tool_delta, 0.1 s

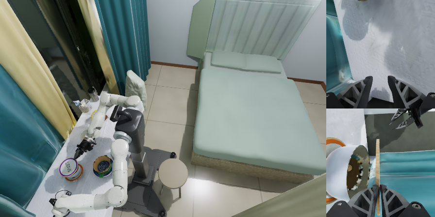R -719 1344 569, -41 15 -90, -6 -99 -14, 5. L -709 1327 223, -51 85 14, 79 53 -31, 23. Camera 1519, 0 78 63, 100 0 0

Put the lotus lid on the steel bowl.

R502493501499500500495 L500500500500500500501
